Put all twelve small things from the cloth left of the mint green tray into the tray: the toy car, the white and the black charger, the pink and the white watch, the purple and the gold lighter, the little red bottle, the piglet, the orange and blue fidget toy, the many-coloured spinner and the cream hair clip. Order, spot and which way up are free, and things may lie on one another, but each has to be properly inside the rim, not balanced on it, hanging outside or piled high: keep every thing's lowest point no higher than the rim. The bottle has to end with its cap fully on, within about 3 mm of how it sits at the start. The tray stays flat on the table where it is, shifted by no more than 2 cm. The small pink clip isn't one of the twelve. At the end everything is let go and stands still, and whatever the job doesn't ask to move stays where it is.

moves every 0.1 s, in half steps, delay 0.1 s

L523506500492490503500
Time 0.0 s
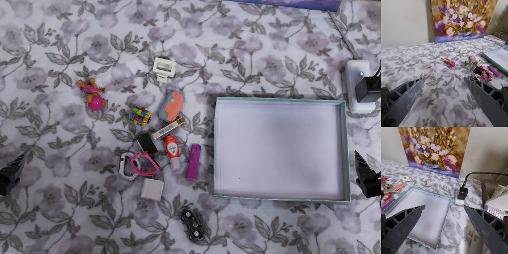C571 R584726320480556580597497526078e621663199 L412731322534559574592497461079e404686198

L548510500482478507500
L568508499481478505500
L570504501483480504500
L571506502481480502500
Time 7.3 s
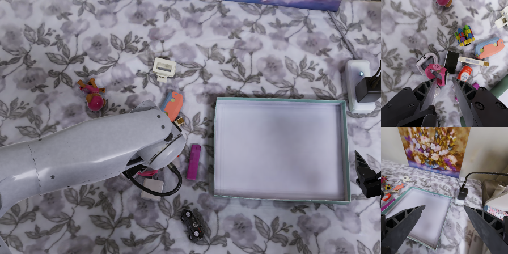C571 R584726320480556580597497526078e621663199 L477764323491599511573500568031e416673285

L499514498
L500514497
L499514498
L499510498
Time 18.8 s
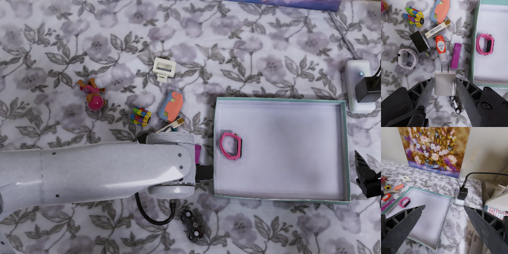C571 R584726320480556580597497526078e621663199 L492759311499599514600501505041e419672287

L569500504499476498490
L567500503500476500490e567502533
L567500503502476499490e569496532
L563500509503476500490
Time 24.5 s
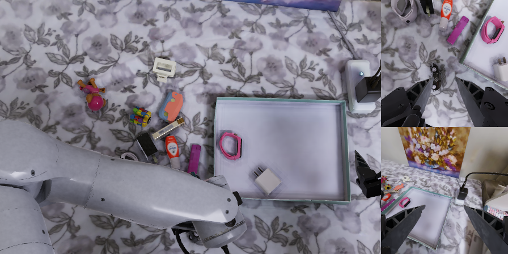C571 R584726320480556580597497526078e621663199 L504763292494599513590500543045e434672295

L488502492500504500500
L489502493
L491502492
L491502492499502498500
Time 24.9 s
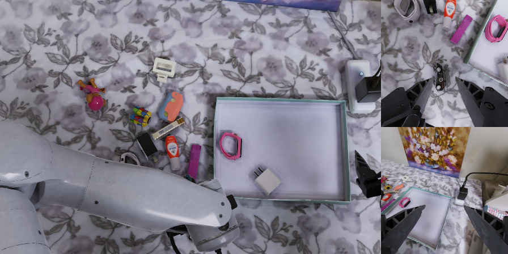C571 R584726320480556580597497526078e621663199 L501764291494599513591500541045e432671295

L493502495
L498502497
hold
hold
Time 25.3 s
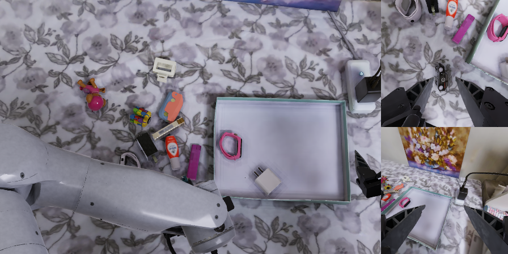C571 R584726320480556580597497526078e621663199 L500764291494599512591500541045e431672294

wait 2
L496518495
L492536493
L491540495
L495534497
L499526498
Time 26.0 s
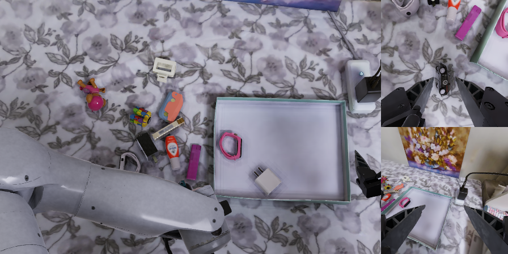C571 R584726320480556580597497526078e621663199 L499770290495599512592500540045e431674293

L499522498
L500512500501502502460
L500504500501502502460
L500500500500500500470
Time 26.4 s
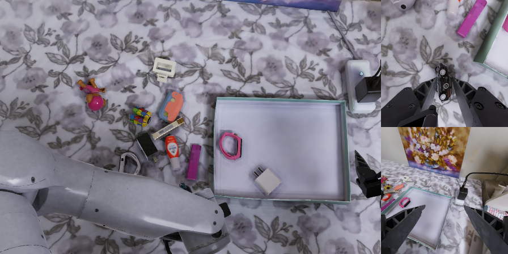C571 R584726320480556580597497526078e621663199 L499774290495599513592500540030e432676293

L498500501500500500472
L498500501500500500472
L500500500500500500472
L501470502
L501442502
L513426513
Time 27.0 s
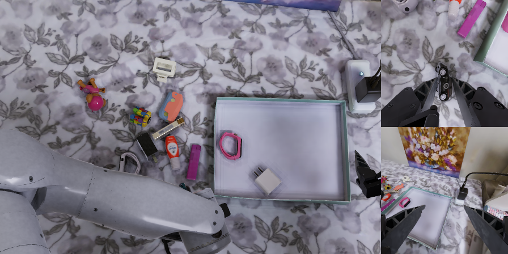C571 R584726320480556580597497526078e621663199 L499768289494599512592501539029e431674294

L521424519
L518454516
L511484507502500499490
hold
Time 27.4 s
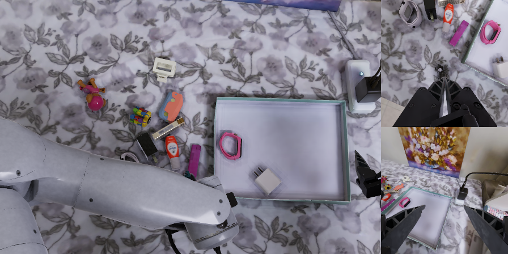C571 R584726320480556580597497526078e621663199 L501759292494599513592500540000e431669295

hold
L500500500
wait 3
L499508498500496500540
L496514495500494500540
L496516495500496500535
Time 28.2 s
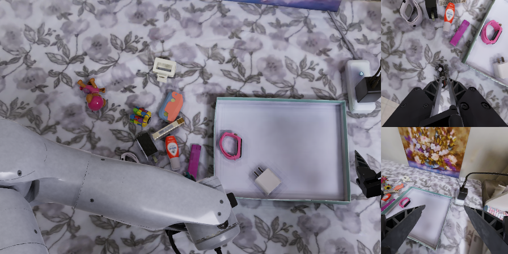C571 R584726320480556580597497526078e621663199 L501760291494599513591500542020e431669295

L496516495500496500516
L495514497500496500505
L495514497500496500500
L496514498500496500500
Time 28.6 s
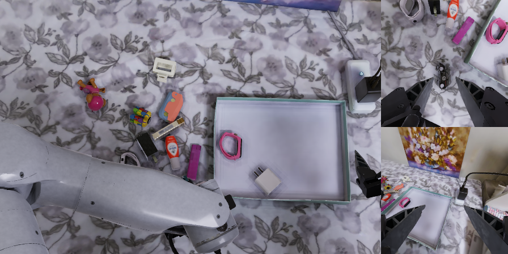C571 R584726320480556580597497526078e621663199 L501762291494599512590500544045e431671294

L496512498
L496508498
L497504500
hold
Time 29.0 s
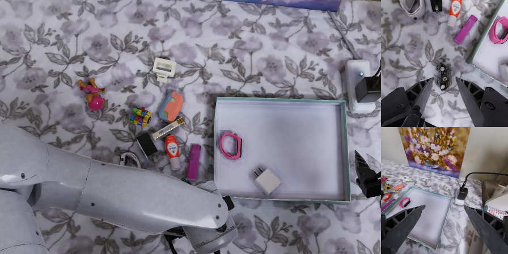C571 R584726320480556580597497526078e621663199 L500764290494599512589500546045e431672294

hold
L499522498500498500500
L501542494
L499544493
L499536496
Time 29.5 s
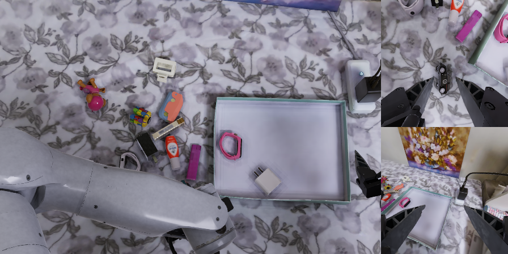C571 R584726320480556580597497526078e621663199 L500769290494599512589500547045e432675293

L500528497
L500524497
L500514497500500500460
L500504497500500500460
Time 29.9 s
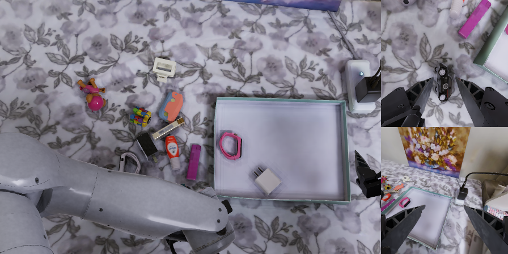C571 R584726320480556580597497526078e621663199 L500774290494599512588500547038e433678293

L502500499500502500469
L502500499500502500471
L502500499500500500471
L500500500500500500471
L500470500
L500442500
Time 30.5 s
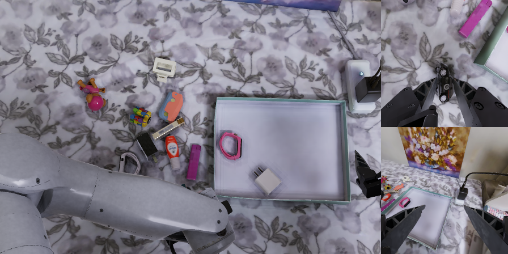C571 R584726320480556580597497526078e621663199 L500774289494599512588500547030e433677293

L513426513
L522424521
L517454518
L509484508
